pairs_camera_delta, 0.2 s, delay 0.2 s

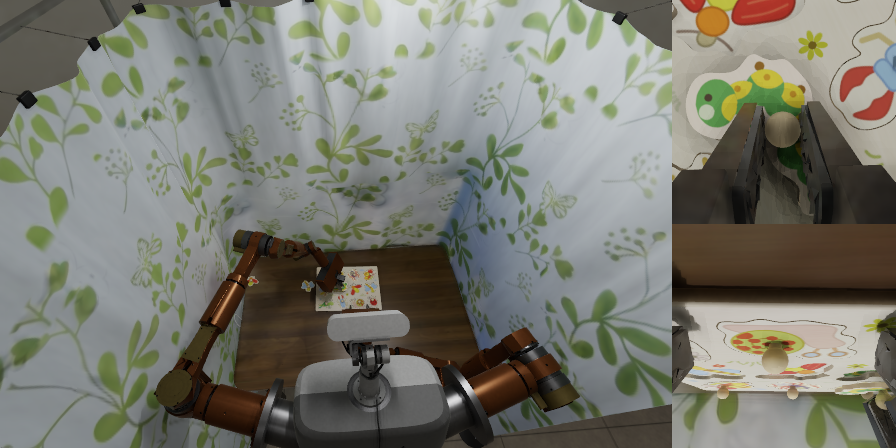R 102 368 1330, -1 -12 99, -100 4 0, 66. L 20 284 1382, 41 69 60, -37 72 -58, 11. Camera 1298, -2 -62 -78

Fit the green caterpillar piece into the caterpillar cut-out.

R: position x=+0 y=+2 z=+0 rotation rx=-1.0 ry=+0.4 rz=+0.4 grip=-1 | L: position x=+0 y=+3 z=+4 rotation rx=+0.0 ry=-0.1 rz=+0.3 grip=-11
